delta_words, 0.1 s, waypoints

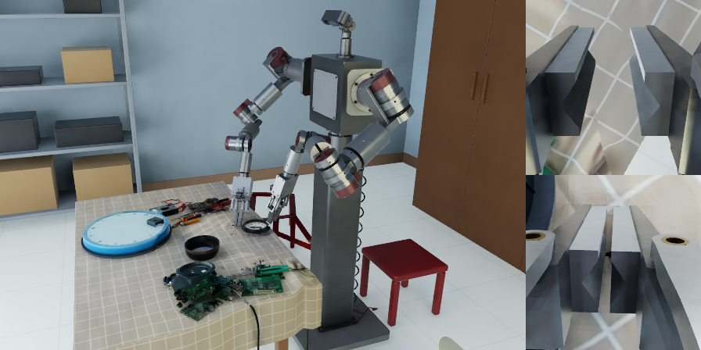R -109 899 1860, -12 88 -46, -97 0 26, 3. L 38 769 1634, -26 94 20, 65 1 76, 17. Camera 916, 0 34 94, 100 0 0

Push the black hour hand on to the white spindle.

R right 3 down 2 away 6 tipaway 0 open 1 L down 1 tipaway 0 open 1
